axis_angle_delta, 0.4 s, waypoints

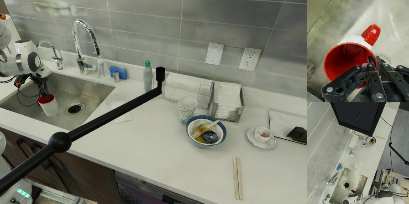R 506 234 -7, -2 0 -100, 79 62 -2, 6. Camera -161 -637 722, 72 23 -65, 30 -95 -1

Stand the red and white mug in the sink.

position: -0.2 0.4 -4.9; rotation: 0.02 -0.53 -0.85 1.8; gripper: 0.0
